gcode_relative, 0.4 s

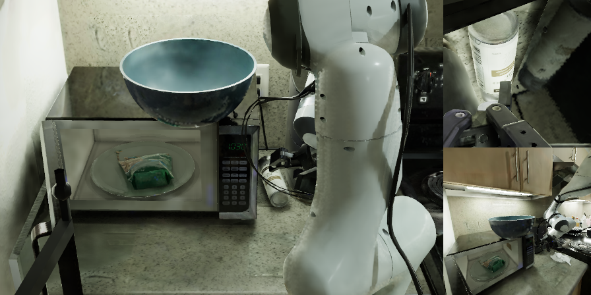R 555 21 129, 62 41 -67, -14 89 42, 63. Camera -675 237 928, 86 -5 -51, -5 -100 0

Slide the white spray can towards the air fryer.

G91 G1 X-1.9 Y-1.0 Z-33.6 A-4.8 B0.8 C-1.1 S62.2
